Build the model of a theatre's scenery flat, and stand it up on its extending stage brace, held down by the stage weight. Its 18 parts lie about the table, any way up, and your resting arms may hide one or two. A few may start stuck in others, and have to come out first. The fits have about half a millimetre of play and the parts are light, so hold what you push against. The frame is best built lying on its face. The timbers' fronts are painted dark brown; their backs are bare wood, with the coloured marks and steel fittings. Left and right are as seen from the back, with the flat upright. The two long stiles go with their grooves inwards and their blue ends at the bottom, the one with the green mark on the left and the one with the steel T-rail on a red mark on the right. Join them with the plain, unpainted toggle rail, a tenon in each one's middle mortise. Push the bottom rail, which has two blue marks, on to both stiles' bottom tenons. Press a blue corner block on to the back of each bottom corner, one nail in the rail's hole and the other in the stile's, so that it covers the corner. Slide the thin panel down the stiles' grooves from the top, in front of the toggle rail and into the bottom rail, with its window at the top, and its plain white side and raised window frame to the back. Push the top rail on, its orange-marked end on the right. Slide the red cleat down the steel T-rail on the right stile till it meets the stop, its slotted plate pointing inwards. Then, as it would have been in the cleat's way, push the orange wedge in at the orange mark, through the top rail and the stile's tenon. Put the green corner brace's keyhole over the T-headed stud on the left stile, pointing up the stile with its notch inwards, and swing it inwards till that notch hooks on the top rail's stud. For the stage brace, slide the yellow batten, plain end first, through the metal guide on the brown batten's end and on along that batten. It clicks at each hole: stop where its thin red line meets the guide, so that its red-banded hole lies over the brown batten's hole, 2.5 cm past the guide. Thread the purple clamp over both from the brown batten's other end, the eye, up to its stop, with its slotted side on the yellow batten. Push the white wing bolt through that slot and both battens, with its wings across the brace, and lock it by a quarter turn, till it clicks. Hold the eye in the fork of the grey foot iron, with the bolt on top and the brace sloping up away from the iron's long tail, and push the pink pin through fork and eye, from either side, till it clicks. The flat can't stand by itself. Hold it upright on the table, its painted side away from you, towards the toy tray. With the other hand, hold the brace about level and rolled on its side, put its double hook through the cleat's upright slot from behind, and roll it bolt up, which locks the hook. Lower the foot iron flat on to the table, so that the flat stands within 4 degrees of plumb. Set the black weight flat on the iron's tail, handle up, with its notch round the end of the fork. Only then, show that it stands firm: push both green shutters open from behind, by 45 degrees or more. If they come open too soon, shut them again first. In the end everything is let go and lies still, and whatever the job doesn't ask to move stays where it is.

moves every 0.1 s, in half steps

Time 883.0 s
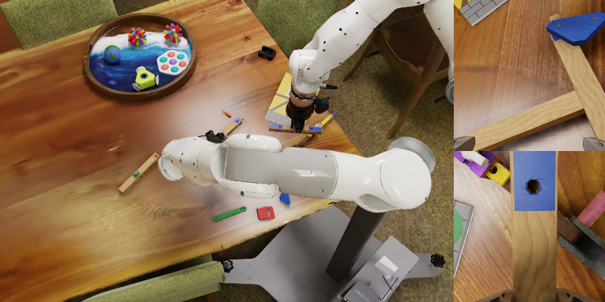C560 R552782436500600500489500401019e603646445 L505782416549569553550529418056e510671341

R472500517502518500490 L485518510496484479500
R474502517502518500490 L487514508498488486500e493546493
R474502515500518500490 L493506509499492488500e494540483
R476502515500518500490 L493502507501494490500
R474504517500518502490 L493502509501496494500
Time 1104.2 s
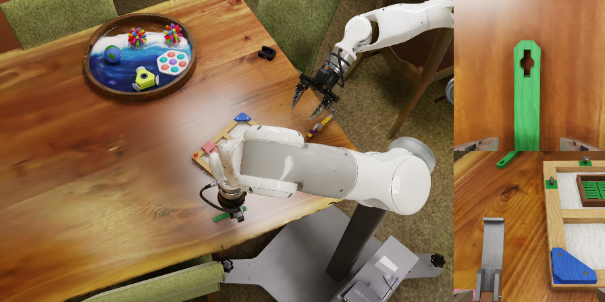C560 R557773444442553439427499568063e670697481 L501797370500600500536500407032e517654334

L500506502
L498506504500498500500
L498508502
L498508502
L500508502
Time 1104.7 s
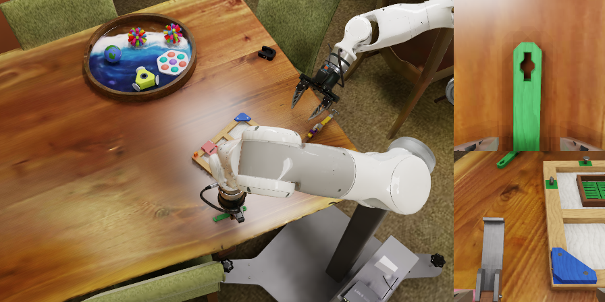C560 R557773444442553439427499568063e670697481 L501799370500600500537500407032e516655334

L498506502
L498506502
L498508502
L498508502
L498506502
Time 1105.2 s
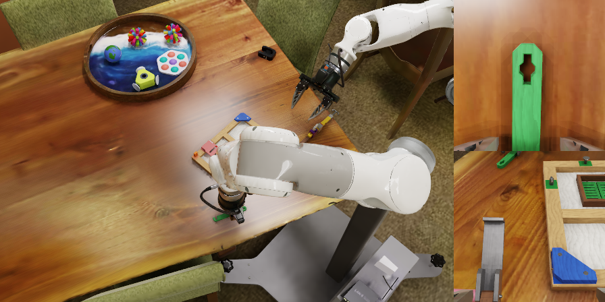C560 R557773444442553439427499568063e670697481 L501801370500600500537500407032e516656335

L498506502
L498508502
L498508502
L498504502
hold
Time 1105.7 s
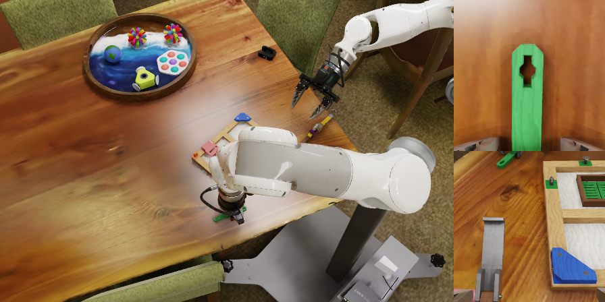C560 R557773444442553439427499568063e670697481 L501802370500600500537500407032e515657336

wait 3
L498502504
L500502502500500500468
L500500500500500500468
L500500500500500500482
L500500500500500500488
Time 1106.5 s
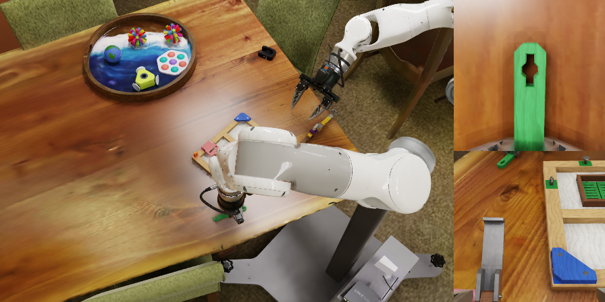C560 R557773444442553439427499568063e670697481 L500802371500600500537500407013e515657336

L500500500500500500488
L500500500500500500488
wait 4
R500490500500500500474 L500484500
R500480500500500500474 L500470500
R498484498500500500486 L500476500
R498492498 L502490498
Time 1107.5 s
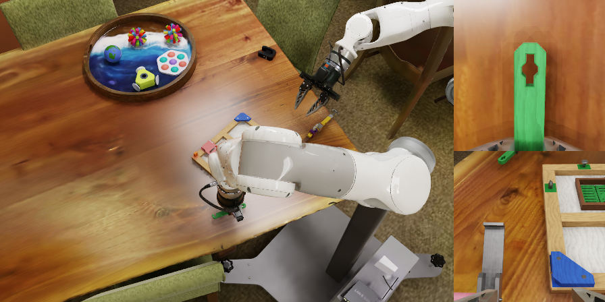C560 R557771445442554439427499569038e671696481 L500798371500600500537500407013e517655334

L502494496
L502492496
L502494496
L502496498
L502494498
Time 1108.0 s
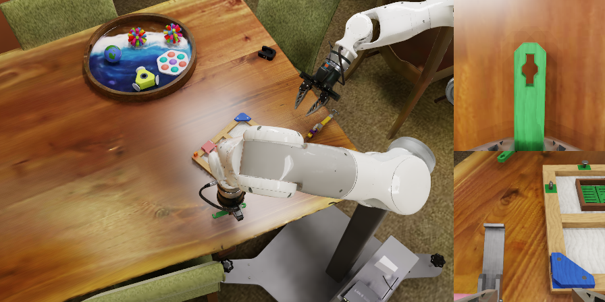C560 R557771444442554439427499569038e671696481 L500797371500600500537500407013e517654334

L502494498
L502494498
L502494496
L502494496
L502496496
